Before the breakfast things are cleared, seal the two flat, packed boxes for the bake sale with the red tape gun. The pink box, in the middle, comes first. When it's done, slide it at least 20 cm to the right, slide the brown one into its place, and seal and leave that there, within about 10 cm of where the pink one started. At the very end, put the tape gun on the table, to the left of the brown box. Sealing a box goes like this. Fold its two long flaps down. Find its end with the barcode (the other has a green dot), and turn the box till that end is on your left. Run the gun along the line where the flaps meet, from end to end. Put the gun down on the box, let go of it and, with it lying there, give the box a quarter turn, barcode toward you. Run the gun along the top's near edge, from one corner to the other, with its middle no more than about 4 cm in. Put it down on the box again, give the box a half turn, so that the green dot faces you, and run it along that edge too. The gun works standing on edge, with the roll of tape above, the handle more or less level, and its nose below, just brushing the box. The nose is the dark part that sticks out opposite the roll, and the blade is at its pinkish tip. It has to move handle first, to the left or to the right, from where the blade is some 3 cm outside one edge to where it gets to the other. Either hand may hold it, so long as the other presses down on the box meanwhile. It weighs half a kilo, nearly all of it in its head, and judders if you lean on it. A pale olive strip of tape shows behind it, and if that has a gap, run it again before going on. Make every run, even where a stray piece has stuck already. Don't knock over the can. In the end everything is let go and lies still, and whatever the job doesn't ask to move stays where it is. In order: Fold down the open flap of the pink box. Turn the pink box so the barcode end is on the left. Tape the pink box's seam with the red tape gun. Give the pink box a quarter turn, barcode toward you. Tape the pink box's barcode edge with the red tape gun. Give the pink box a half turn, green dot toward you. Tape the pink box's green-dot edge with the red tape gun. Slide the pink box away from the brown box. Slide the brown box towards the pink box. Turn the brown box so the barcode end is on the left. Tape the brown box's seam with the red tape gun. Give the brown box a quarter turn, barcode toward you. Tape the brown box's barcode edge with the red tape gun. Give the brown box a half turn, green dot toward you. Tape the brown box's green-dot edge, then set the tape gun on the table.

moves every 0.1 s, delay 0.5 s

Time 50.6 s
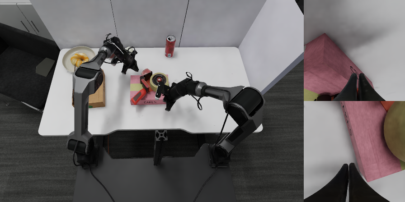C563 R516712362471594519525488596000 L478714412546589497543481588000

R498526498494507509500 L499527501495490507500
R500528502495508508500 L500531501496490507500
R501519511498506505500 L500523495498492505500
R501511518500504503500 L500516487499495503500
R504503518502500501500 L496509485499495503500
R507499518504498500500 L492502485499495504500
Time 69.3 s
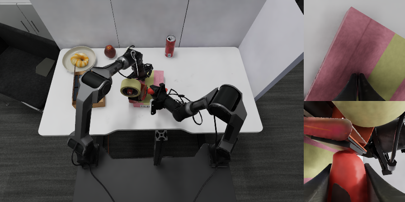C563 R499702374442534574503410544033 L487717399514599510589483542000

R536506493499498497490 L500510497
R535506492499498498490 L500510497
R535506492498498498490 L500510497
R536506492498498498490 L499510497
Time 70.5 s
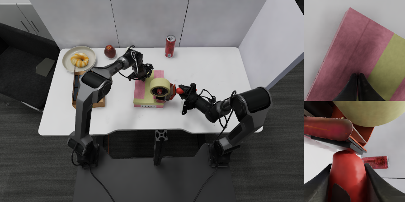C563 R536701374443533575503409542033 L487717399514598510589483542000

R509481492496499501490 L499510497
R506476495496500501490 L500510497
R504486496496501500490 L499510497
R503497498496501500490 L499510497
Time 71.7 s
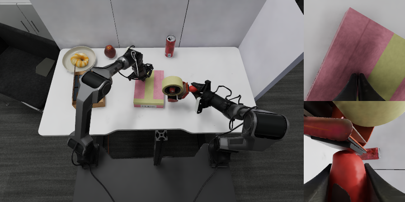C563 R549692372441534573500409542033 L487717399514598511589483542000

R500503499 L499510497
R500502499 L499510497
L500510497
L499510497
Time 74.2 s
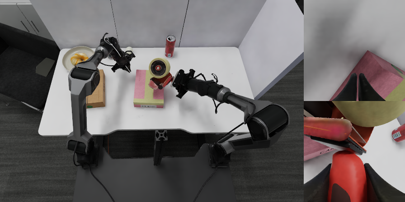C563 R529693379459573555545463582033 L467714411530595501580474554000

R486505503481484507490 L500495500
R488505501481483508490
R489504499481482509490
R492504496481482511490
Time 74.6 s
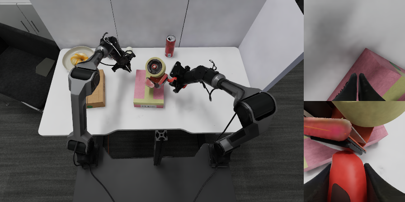C563 R524697383453581534544488589033 L468712411532595500580473553000

R494503495483482512490
R495498491488484510490
R495495488493485508490
R495493487497487506490
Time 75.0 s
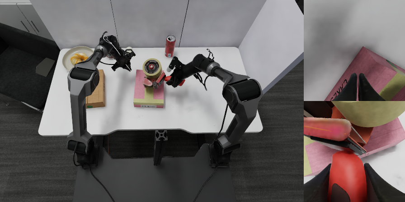C563 R521703387445583511537512592033 L468711411532595501580472552000

R495492487499488506490
R496493487499488506490
R496493487499488506490
R496493487499488506490
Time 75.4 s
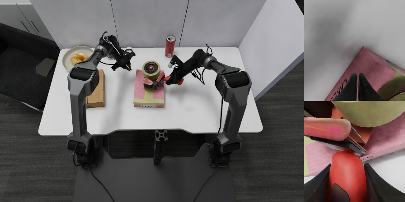C563 R521709390439579492530532590033 L468711411532595501580472552000

R496491487499489506490
R496488487499489506490
R495488486499489505490
R495487487500489505490
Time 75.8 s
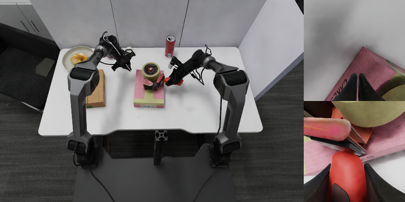C563 R520712390439578489527534590033 L468711411532595501580472552000

R495487486500489505490
R496487486500489505490
R496487486500489505490
R496488487499491504490
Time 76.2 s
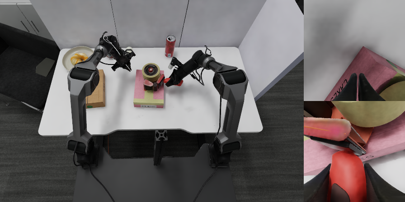C563 R520713390438577488526535590033 L468711411532595501580472552000

R497489489499493504490
R498492492499495503490
R499494495499497502490
R499495497
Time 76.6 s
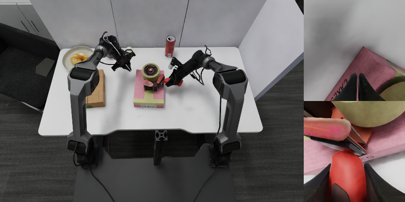C563 R520713390438577487524535590033 L468711411532595501580472552000

R500497499
hold
hold
hold
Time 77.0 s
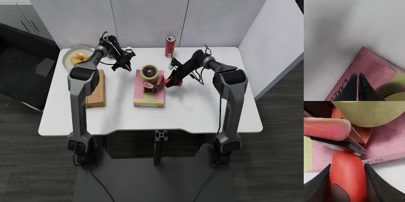C563 R519711387436575482517537591033 L468711411532595501580472552000

hold
R501508499
R502515499
R502519499
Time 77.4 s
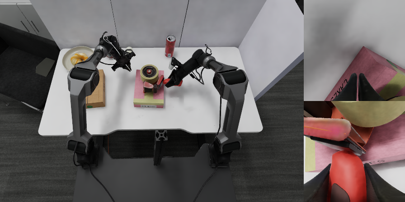C563 R519710387436574481516537592033 L468711411532595501580472552000

R501523500
R501518500
R501512500
R501508500499501499528
R501507500499500499528
R501507500499500499522
R504514497498500497500
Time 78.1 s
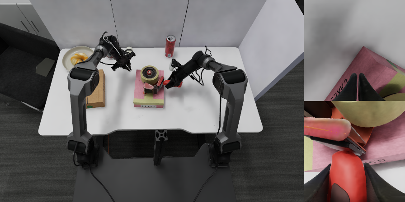C563 R519713386435574481515537592033 L468711411532595501580472552000

R506517495497500495500
R506517496497500496500
R505515497497500496500
R512503500499501497500 L502500500
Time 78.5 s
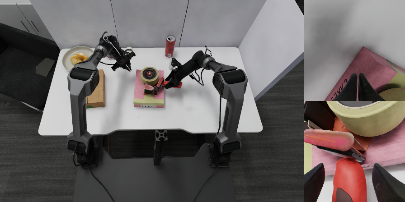C563 R518711387433572483515536592058 L468711411532595501580472552000

R518488503501502497500 L503499499
R522473507505505498500 L504498498500501500500
R523462508509507498500 L505498498
R517465506508505499500 L506498498
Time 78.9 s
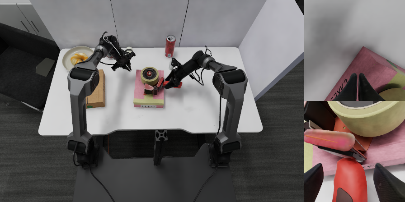C563 R518712387433572482515537592059 L468711411532595501580472552000

R506466507511507499500 L507498497500502500500
R497465509515510498500 L508497496
R490461509519512498500 L507499497
R486459510521513498500 L505502497499502500500
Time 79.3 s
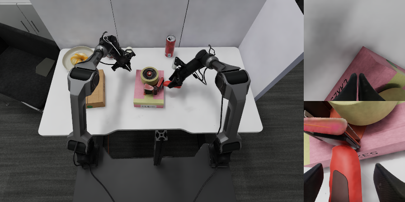C563 R524709389435575486519534592059 L468710411532595501580472552000

R485459505521513498500 L504505498
R486460501521512497500 L503507498
R490478493516507491487 L503508498
R494494487512503485487 L503509499498501500500
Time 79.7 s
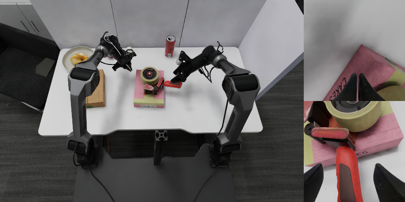C563 R527698391436577501528522594059 L470710411532595501581472551000

R500511484506499480482 L503509498
R504519483503497478488 L503507499
R503521478505495478480 L503505500
R501520472507495479485 L503505500
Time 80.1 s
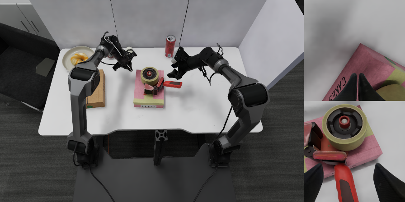C563 R522686391440576526539500592056 L470710410532595501581471551000

R498521470510493481480 L503504500
R496520472511492484487 L503503500
R496512484510494490495 L502501501
R496512491509494492493
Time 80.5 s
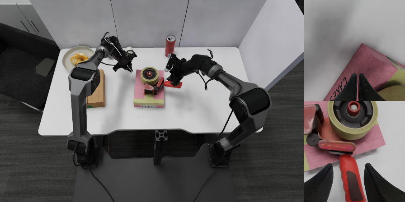C563 R521691384458586529535486593032 L470711410532595500582472551000

R497513496508494492493
R496515497508494492500
R496515497506495494500
R496514499504497496500
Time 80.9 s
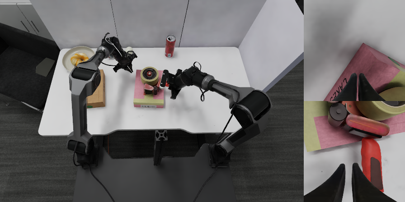C563 R522700373477592532521473594007 L471713410532595499582473551000

R495511500503498498500
R495509501502498500500
R495508501502498500500
R495508501
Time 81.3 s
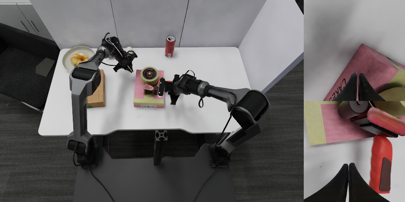C563 R523705371484591538511464592000 L471712410533595499582472550000

R495508500502498500500
R495508500
R495505500
R495502501
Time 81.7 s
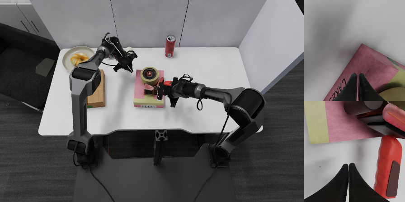C563 R523709370487591540508461592000 L471712410533595499582472550000

R495500501
R495499500
R495499500
R495499501
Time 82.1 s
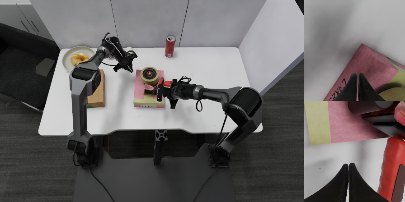C563 R523712370488591540507460592000 L471712410533595499582472550000

R496500501
R498500501
hold
hold
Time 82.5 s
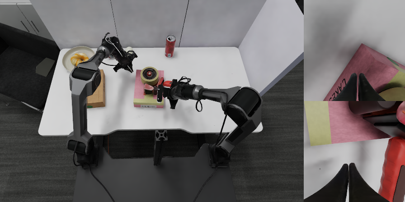C563 R523712370488591540506460591000 L471712410533595499582472550000

hold
hold
R501509502502501499500 L499509500499501500500
R503518503504503499500 L499519500
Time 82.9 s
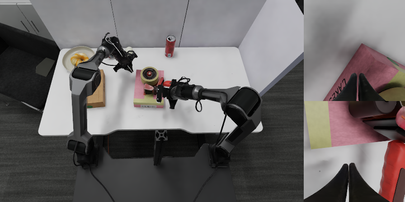C563 R522712370487590541506460591000 L471712410533595499582472550000

R501526501504502500500 L500527500499501501500
R499529499503501501500 L501531500499501501500
R490521499 L507524500
R483512499 L515515499
R481504497501503501500 L514507503501501499500
R482499496501506501500 L510502508503502499500
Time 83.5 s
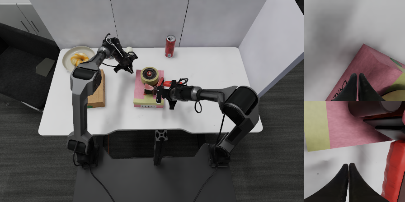C563 R522716371488589544507457590000 L471715410532595497583473549000

R481498494501511501500 L507500514504502497500
R475497492501513502500 L508500517505504496500
R469497490501517503500 L513501519506505493500
R466497489500519503500 L517501518505505491500
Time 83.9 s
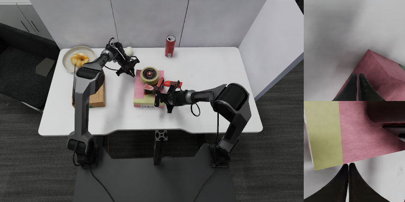C563 R519723370488588545508456589000 L473723409532595495584474548000

R464497489500521503500 L524501516505506488500
R464496490501522504500 L530502513505506486500
R466495492502522504500 L535502508504508485500
R468495494502521504500 L538502504504509484500
